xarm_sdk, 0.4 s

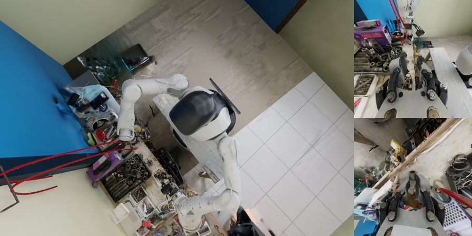R 466 -175 15, 4 23 -97, 59 78 21, 14. L 432 151 188, 1 -98 -17, -100 -1 0, 24. Camera 242 68 1453, -10 -13 -99, -79 61 0
right.set_servo_cartesian([466.5, -175.0, 15.2, 168.0, -6.2, 144.4])
right.set_gripper_position(100)
left.set_servo_cartesian([432.0, 151.4, 187.9, -178.9, -80.1, -90.7])
left.set_gripper_position(167)

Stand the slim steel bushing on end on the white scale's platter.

right.set_servo_cartesian([451.2, -158.9, 60.8, 165.7, -9.3, 140.9])
right.set_gripper_position(0)
left.set_servo_cartesian([431.9, 151.4, 187.9, -178.7, -80.0, -90.8])
left.set_gripper_position(161)
